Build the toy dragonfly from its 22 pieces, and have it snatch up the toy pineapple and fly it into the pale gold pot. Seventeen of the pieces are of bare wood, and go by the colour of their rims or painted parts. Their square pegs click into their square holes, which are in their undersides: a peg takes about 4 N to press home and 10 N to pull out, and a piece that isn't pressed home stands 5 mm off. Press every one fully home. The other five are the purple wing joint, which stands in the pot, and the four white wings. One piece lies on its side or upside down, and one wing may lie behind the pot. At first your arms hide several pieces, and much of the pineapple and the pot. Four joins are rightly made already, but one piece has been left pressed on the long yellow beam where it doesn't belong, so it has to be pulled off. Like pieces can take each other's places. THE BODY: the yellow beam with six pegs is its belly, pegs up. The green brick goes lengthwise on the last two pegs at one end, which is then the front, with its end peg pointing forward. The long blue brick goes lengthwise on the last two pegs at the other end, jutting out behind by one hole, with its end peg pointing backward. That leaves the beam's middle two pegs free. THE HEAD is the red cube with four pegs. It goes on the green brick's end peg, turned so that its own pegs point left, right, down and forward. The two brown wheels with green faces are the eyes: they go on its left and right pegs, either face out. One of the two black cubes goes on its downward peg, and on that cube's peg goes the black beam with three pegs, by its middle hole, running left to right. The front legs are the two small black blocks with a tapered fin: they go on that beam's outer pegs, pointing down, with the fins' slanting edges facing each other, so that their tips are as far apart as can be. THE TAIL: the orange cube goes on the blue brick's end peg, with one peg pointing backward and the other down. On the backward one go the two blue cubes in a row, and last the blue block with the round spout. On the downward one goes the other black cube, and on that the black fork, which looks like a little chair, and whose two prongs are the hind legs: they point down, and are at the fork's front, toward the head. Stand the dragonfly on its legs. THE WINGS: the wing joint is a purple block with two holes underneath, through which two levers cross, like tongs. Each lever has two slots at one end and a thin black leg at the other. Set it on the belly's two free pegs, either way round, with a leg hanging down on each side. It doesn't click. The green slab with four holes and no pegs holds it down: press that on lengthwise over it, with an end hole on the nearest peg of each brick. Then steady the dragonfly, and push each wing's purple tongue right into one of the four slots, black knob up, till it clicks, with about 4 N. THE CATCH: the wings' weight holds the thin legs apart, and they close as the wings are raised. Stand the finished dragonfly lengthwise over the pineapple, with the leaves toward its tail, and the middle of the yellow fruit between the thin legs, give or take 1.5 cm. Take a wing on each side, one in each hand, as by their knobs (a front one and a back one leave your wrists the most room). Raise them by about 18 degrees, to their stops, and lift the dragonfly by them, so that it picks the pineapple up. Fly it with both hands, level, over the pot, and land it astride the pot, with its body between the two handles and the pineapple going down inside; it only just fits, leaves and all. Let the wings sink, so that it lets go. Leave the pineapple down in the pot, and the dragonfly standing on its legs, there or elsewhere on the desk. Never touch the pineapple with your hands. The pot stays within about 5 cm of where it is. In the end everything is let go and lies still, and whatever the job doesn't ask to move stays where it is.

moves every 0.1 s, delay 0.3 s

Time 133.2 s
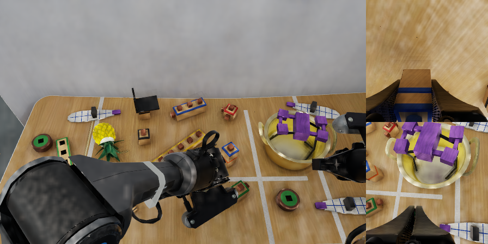C553 R576631320478585547597520509002 L505655323482594530415500448030

R501498499 L551474533
L541482524498498500490
L533489516497499500490
L521497507
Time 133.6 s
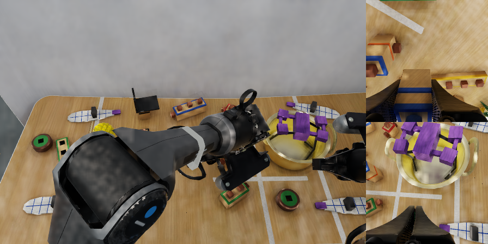C553 R576631320478585547598520509002 L521645337481593531416501446030

L513502502
L508504498
L505503498
L505500498
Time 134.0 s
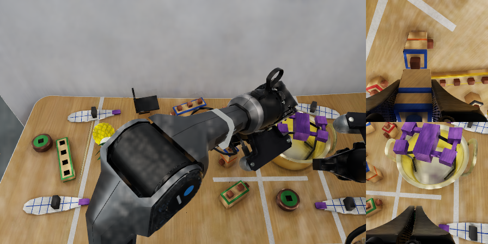C553 R576631320479585548598519509002 L530643344481594529417500444031

L505499498
L505499498
L505499498
L505499498
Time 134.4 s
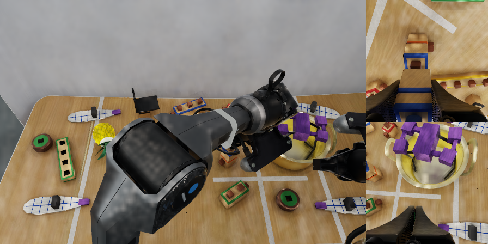C553 R576631320479585547598519509002 L531644344480594528417499444031

L505498498
L504498498
L503498499
L503498500
L502498501
L501499501
hold
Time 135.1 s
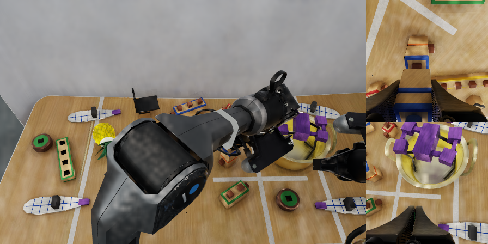C553 R576631320479585548598519509002 L531644343480594528416499445031

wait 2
L500501499
L500502499
L500503499
L499504498
L499506498
L499507498
L499507498
L499508499
